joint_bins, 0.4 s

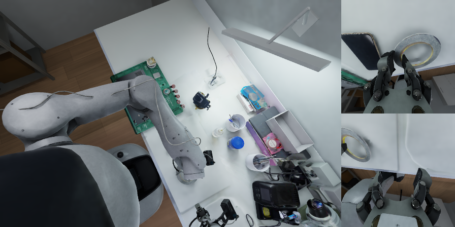R joints 49 -47 -82 -124 59 22 16, 270 -258 101, 0 14 -99, 0 -99 -14, 90. L joints 14 -85 13 -81 -10 56 -54, 315 -40 36, 0 0 -100, -34 -94 0, 16. Camera 251 9 911, 13 25 -96, 89 -45 0

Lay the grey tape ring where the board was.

128 128 128 128 128 128 128 190 133 126 129 135 129 124 131 0
